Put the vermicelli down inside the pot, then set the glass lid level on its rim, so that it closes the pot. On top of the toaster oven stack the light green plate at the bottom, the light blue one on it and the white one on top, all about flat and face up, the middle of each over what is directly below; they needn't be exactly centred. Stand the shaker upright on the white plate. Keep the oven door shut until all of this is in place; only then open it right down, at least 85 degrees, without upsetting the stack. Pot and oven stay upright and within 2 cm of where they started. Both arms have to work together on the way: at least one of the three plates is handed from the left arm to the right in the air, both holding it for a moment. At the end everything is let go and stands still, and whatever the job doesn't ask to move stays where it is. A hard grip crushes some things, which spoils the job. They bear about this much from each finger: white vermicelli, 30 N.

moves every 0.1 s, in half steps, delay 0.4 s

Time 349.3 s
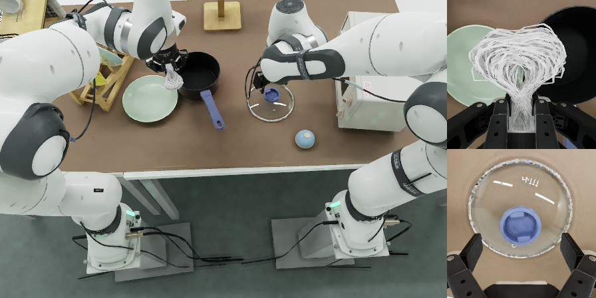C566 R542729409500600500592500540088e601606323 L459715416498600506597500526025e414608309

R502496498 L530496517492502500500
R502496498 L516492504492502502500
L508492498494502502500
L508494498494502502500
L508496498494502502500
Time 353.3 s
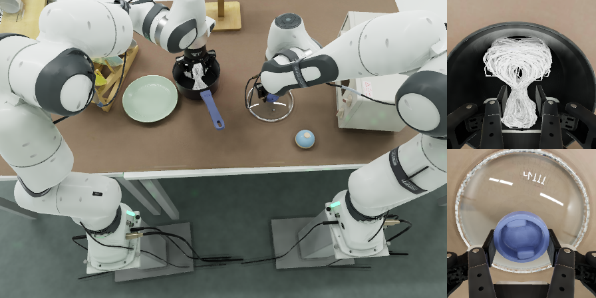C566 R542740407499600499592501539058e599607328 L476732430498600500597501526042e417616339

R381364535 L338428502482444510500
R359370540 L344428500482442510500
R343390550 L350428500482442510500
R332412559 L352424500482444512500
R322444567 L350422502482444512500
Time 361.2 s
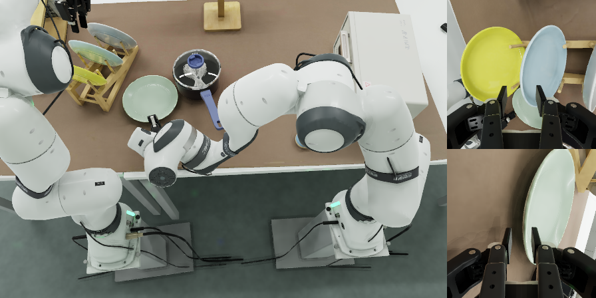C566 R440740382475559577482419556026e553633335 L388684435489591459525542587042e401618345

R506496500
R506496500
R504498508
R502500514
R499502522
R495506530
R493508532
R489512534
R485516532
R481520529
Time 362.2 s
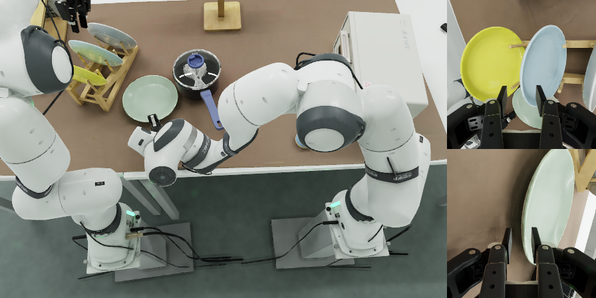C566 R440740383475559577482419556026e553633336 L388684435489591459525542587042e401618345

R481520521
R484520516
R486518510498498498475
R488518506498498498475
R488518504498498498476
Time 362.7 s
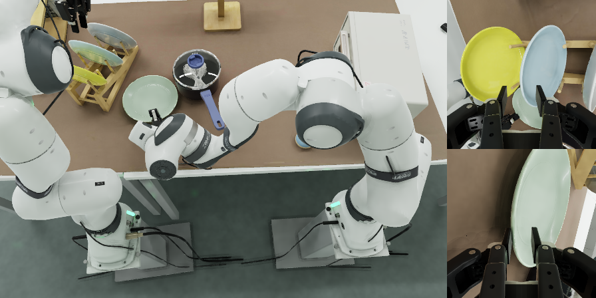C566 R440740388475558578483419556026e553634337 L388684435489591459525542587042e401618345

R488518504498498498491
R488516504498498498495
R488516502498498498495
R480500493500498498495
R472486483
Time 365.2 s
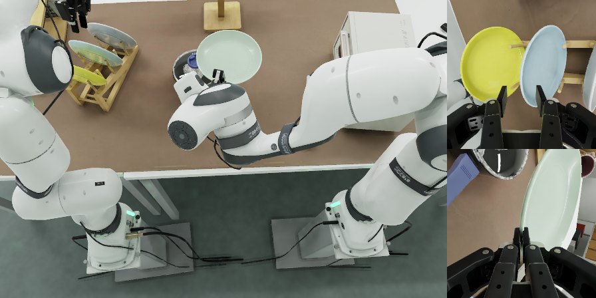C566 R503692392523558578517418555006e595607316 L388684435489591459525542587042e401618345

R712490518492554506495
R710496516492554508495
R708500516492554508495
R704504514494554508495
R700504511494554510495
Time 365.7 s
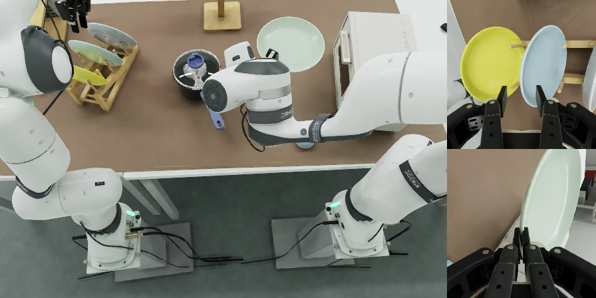C566 R542685400549558565535418546006e610605307 L388684435489591459525542587042e401618345

R694506511494552510495
R674504511494546510495
R652502510494542508495
R614500505496530506495
R584498504496522504495
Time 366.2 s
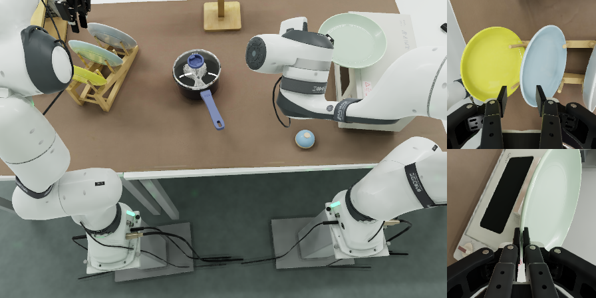C566 R581684407568558544550419531006e619607301 L388684435489591459525542587042e401618345

R548496499498510502495
R524496497
R510494496
R506494496
R506494496
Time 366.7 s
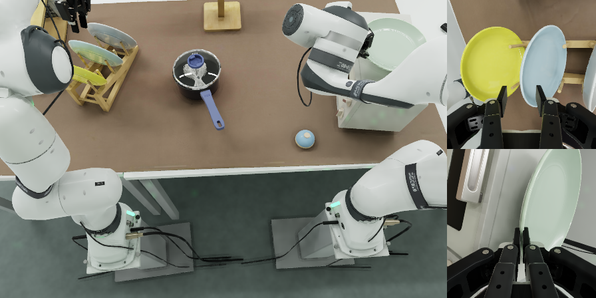C566 R606684410575562525559421519006e620607299 L388684435489591459525542587042e401618345

R506494496
R504496496
R504496496
R502498496
hold
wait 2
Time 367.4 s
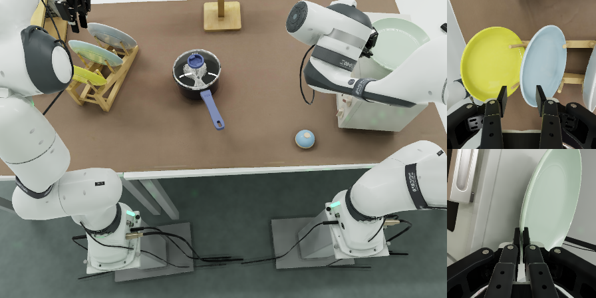C566 R608684410575562524559421518006e620607298 L388684435489591459525542587042e401618345

R498502500
hold
hold
hold
hold
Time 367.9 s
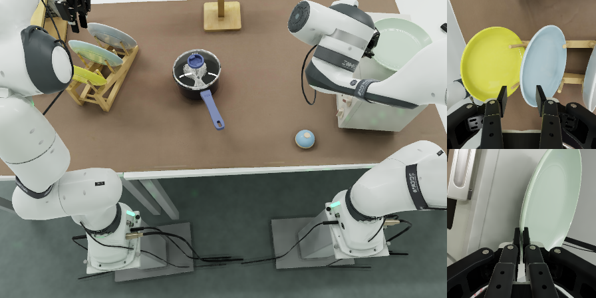C566 R609684409575562524559422519006e621608297 L388684435489591459525542587042e401618345

R496508498 L498508496
R494516496498500500495 L498516494
R492526492496500502495 L496530486
R490534492494500504495 L497546480
R490536494494502504495 L497556472
R488536496496502504495 L497558464
R488536498496502506495 L497548462
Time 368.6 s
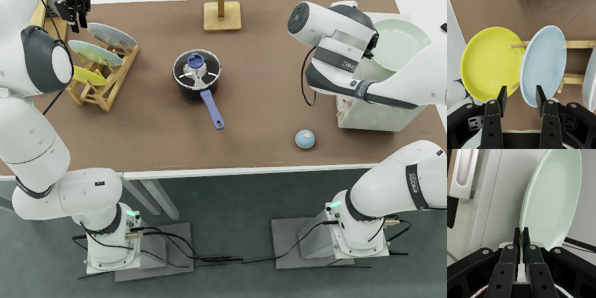C566 R609684409575562524559422520006e621608298 L388685435489591459524542587042e401618345

R488536500498504506495 L499536460
R488530500498504506495 L499518466
R488526502498504504495 L501508472
R486520502500506504514 L501502476502498500460
R486518504500506504513 L503502480502498500460
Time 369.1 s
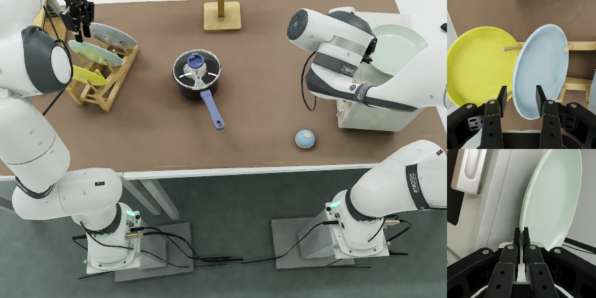C566 R609688407575562524558422522006e622608298 L387694433489590458525543587042e401618345

R486518504500506504513 L502502482502498500460
R486518504500506504500 L502504482502498500474
R476508499500506504500 L502504486502498500490
R468496495500506504500 L502506488502498500493
R460478493 L502490488500498500493
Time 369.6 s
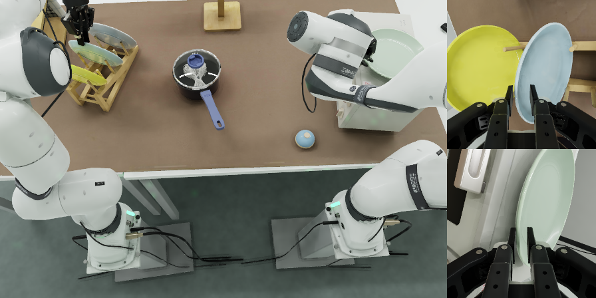C566 R609689407574562524558422523017e622607298 L387695431488590458525543587018e401617343

R454464489 L500474486500498500493
R448446485 L499446478
R444434482498504502500 L495420470
R430438494493506520500 L497398466500500498493
R420446508489506538500 L499384464
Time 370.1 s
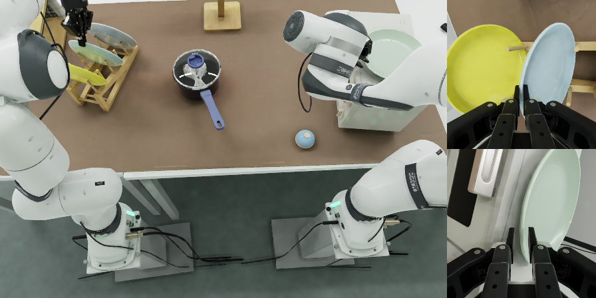C566 R605690407573564523560423522019e620607299 L386695429488591460525542587007e401615339

R411454524484508556500 L523376475506508492493
R407460535482508568500 L544372485512514486493
R403464545482508574500 L592396495525524477493
R401466549482508576500 L630420496535532469493
R399468549482508576518 L658460494543538465493
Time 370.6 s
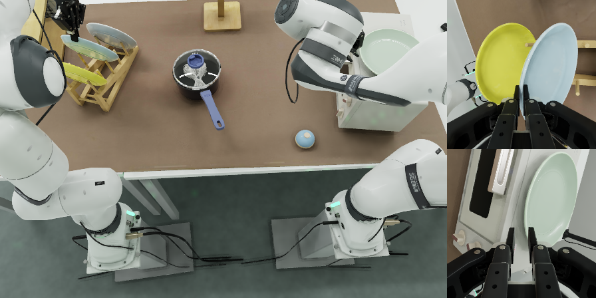C566 R593681406566572522569431521019e620607300 L387682424489591461523540588007e403612333

R395468549484506574518 L668494489549540465493
R395466549484506574517 L671518481549540465493
R395466549484506574505 L671528477551540465493
R395464549486506576500 L669528477551540463493
R397462549486506576500 L669526477553540463493
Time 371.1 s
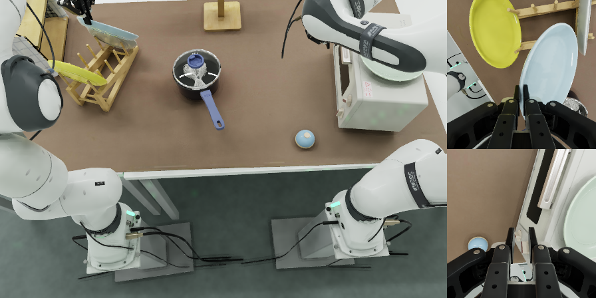C566 R576675412525596510594473519025e621606303 L408667424503598482541515590007e406608318

R397462549488506576500 L669522479553540463493
R399462547488506576500 L671520481555540463493
R399464547490504574500 L671516481553540465493
R401464547490504572500 L669514483553540467493
R401486539492504558500 L650508484547536471493
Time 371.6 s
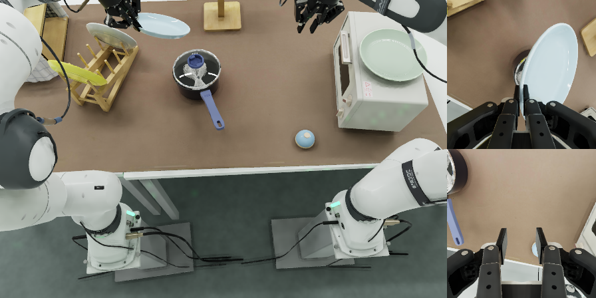C566 R556670420476597500596524512036e621606310 L443672422529595511559473576007e409607296

R401508533495504546500 L636502488541534475493
R417524520499500528500 L606494491531528481493
R434532510502498516500 L588488496524524485493
R460522503504498510500 L562482504516518490493
R480506501504498508500 L544482509510514494493
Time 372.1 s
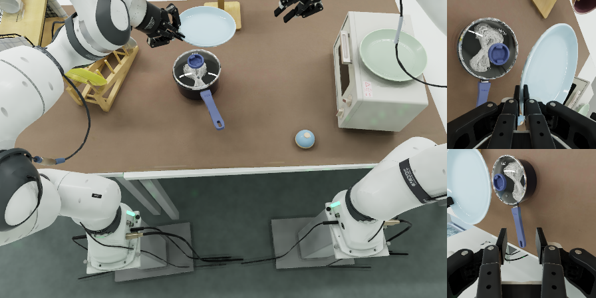C566 R538665427435576496576565503036e620606317 L473678420554578531561438549007e406609286

R492494498504498506500 L534480511506510498493
R496490498504498506500 L532480513504510498493
R498490498504498506500 L532482511504510498493
R498490498504498506500 L532482511504510498493
R498492496504498506500 L530482511504508498493
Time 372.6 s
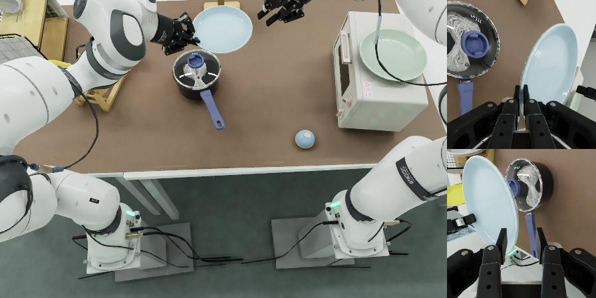C566 R528671429430571495571570501036e615605322 L482679417562570536560429537007e404609286

R500494496 L526486513502506498493
R502496496 L516492512
R504498494 L508498510
R504498494 L502502506
R504500496
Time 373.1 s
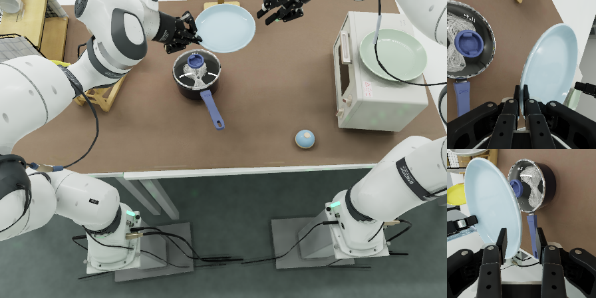C566 R527670429429570495570571503036e615605322 L484677417563569535561428533007e404608287

L498500496
L498498494
L498496494
L498496494
L498496494
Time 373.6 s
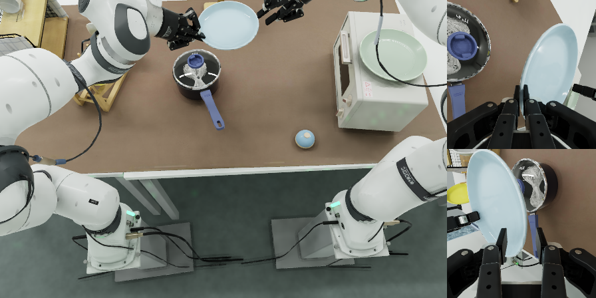C566 R528670429428569496569572504036e616605321 L486677420564569534561428533007e404608290

L498496494
L498496494
L498496494
R496506504504500498500 L498496494
R492512508508500496500 L498498494
R482524508508500494500 L498498494
R472534505508500494500 L498500494
R468538503506500494500 L498502494
R468536503 L498504496
R474526503 L496504496
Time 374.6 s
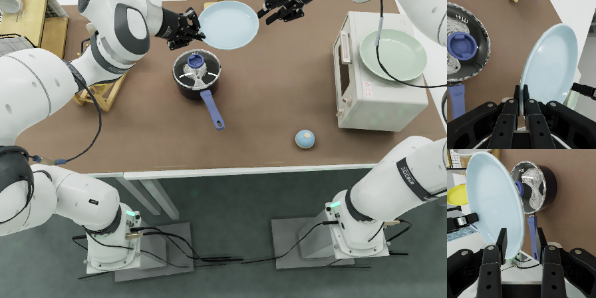C566 R528670430428569497569572505036e616605321 L486677420564569534561428533007e404608290

R482518506 L496504496
R486510506500498498464 L496504498
R488506506500498500464 L498502498
R488504506500498500466
R490506506500498498481
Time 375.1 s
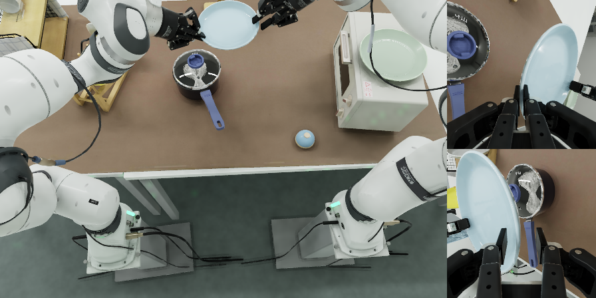C566 R524675429430571500571570507036e615605321 L486676419564569534561427532007e404608289

R494508508500498498490 L498498502
R496506508500500498491 L498496502
R496504508500500498491 L498496504
R496504508 L498494504
R498502508 L500494504
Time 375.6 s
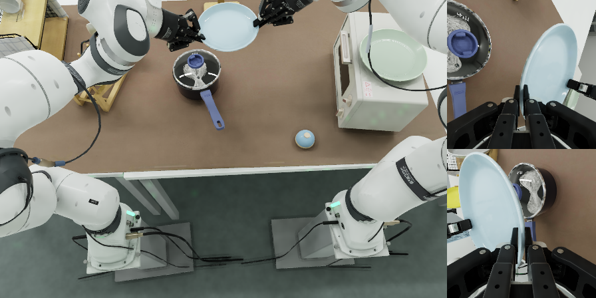C566 R523675429429571500570571507010e614605321 L486677419564569534561428533007e404608289

R498502506 L502494502
R500502504 L502494502
L504494500
L504496500500500500525
L502496500500500500525
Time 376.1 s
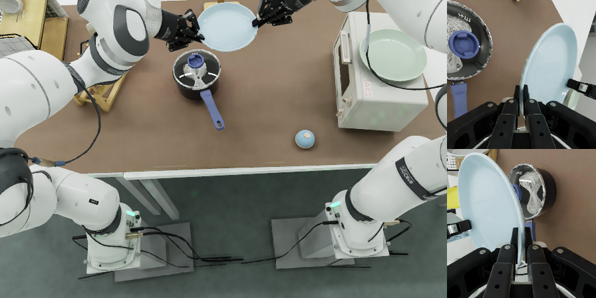C566 R523676430429571499571570507010e614605322 L485677419563569534561428533007e404608289

L502496500500500500525
R502498496 L502502500498500500514
R502492494 L492500496
R502488494 L482494490
R502488494 L456476487494498504500
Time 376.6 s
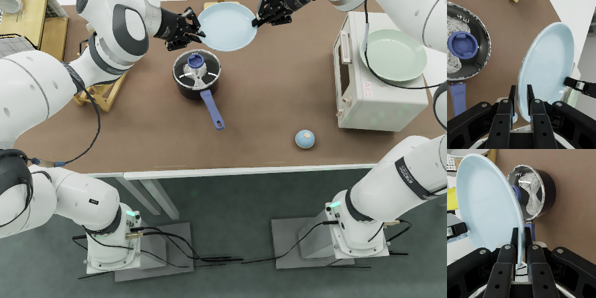C566 R522677431430571500571570507010e613605323 L485676419564569535561427532024e404608289

R502488494 L428462484492494508500
R520492489500502500491 L396480509481480521500
R538494485500506500491 L379504533473468533500
R581498476498512500491 L372530557465460541500
R617504465496520498491 L376546575459456547500
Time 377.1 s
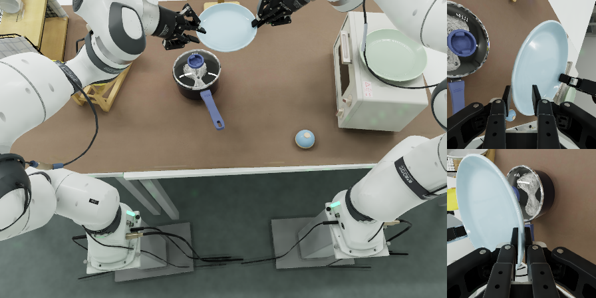C566 R522677431430572500571570507010e613605323 L484673418564569534560427533031e404609286

R661508450496530498491 L380554587457454547508
R688506437494536498491 L381558599455452547508
R704506426494540500491 L383560605453454545508
R708504422494540500491 L383560607453454545500
R706506420496542500491 L383558607453454543500
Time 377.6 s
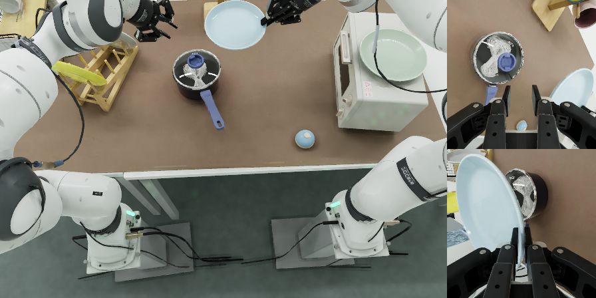C566 R532676431430572503572569504010e618606318 L461672421540586533563449558032e408609285

R702508420494542500491 L383556609453452543500
R698510421494540500491 L381556607453452543500
R698510425494540500491 L381556609453452543500
R696510429494540500491 L383556609455452541500
R694510431492542500491 L385558609455452541500
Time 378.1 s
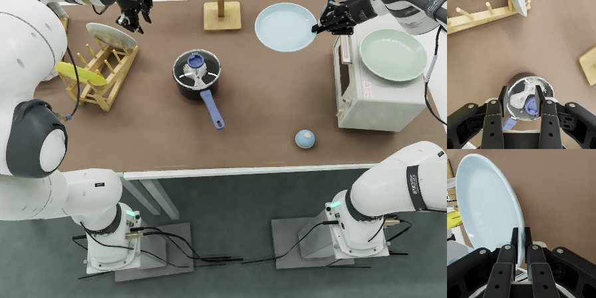C566 R570676424434573519571568485010e630610295 L438680434503599514550486586040e412608307

R692510433492542500491 L401558599459458535500
R690508435492542500491 L415556592465462531500
R670508443492538500491 L438552576473470525500
R651504448494532500491 L452542561479478521500
R613500459494524498491 L471532543486486514500
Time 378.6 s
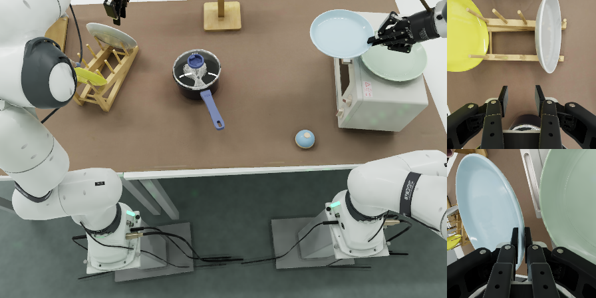C566 R610677414441574533566568467010e629618275 L415686447475595484520522596040e407616341

R587496468494518498491 L481522529492492510500
R551496479496510498491 L487518522496496506500
R528498485496506498491 L486518514496498506500
R514500488494502498491 L484520510496498506500
R510500488494502498491 L484524510496498506500
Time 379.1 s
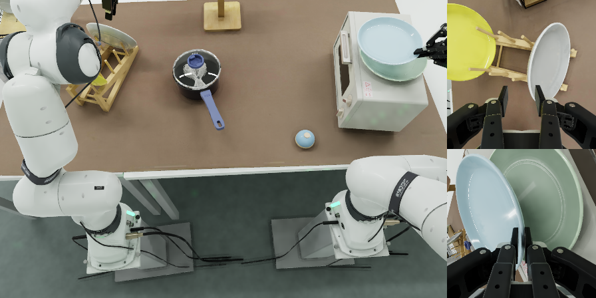C566 R640679405449574543557567453010e624621268 L406691456467588466502537593040e408634364

R510500488494502498491 L488526510496500506500
R510500490494502498491 L494522510
R510500490 L498512506
R508500494
R504500498 L498492500
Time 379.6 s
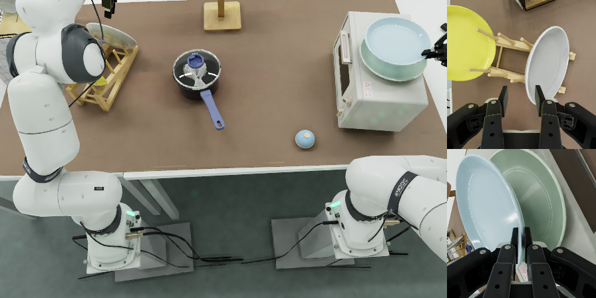C566 R643679404450574545556567451010e623621268 L405692457467587465500537593040e409637367

L498490498
L498492496
L498496496
L498498496
L498498496
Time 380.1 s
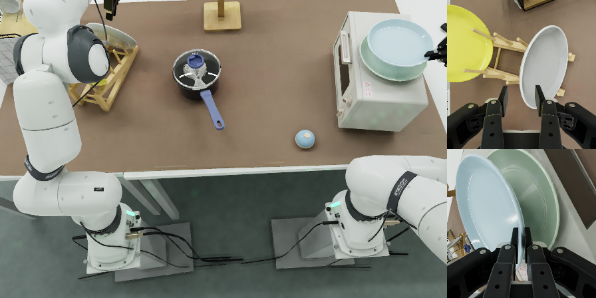C566 R645678403450575544556566450010e622621268 L404694459465586464499538592040e410640369

L498498496
L498498496
L498498496
L498498496
L498498496
